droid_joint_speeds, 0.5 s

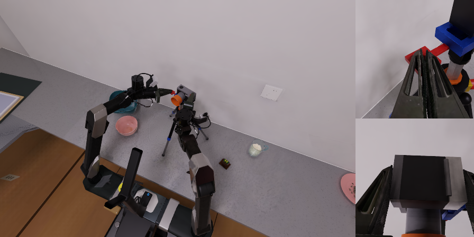R joints 41 103 -94 -17 -35 86, 444 -85 441, 99 12 0, 0 0 -100, 60. L joints -23 113 -114 6 -26 6, 477 58 404, 62 -77 -15, -78 -63 0, 0. Camera -161 -277 1152, 54 24 -81, 41 -91 0

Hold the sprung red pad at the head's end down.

[-0.29, -0.23, -0.06, 0.50, 0.38, 0.09, 0.79, 0.03, 0.03, -0.23, 0.16, -0.05, -0.01, 1.00]
